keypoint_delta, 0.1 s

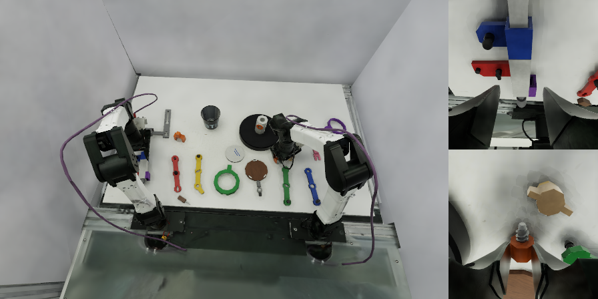R 237 909 439, 20 97 12, 51 0 -86, 25. L -347 857 422, 1 100 -7, 99 -1 10, 53. Camera 930, 0 88 47, 100 0 0

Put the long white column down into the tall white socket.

R501503504520499476494498519 L500500500496501499505501500
